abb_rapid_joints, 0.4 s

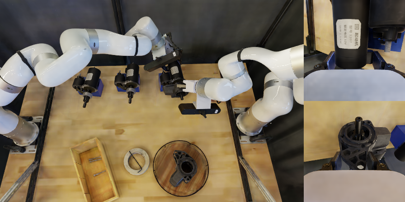R joints 161 32 -178 12 -61 30 -57, 158 -233 149, 55 26 -80, -9 96 25, 51. L joints 31 58 -8 121 -21 42 127, 305 -189 95, -12 -47 -87, -11 88 -46, 76. Camera -324 -67 998, 43 -1 -90, -4 -100 -1
T_ROB_R: MoveAbsJ [161.0,31.8,-178.2,11.7,-61.2,29.7,-56.5], vmax, fine, tool0;
T_ROB_R: g_MoveTo 51.1;
T_ROB_L: MoveAbsJ [31.3,57.6,-8.4,120.7,-20.9,41.7,127.3], vmax, fine, tool0;
T_ROB_L: g_MoveTo 76.4;

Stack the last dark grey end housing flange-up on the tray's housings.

T_ROB_R: MoveAbsJ [172.6,36.4,-169.4,10.2,-48.3,39.1,-52.1], vmax, fine, tool0;
T_ROB_R: g_MoveTo 9.7;
T_ROB_L: MoveAbsJ [31.5,57.5,-8.4,120.5,-21.0,41.6,127.4], vmax, fine, tool0;
T_ROB_L: g_MoveTo 35.7;
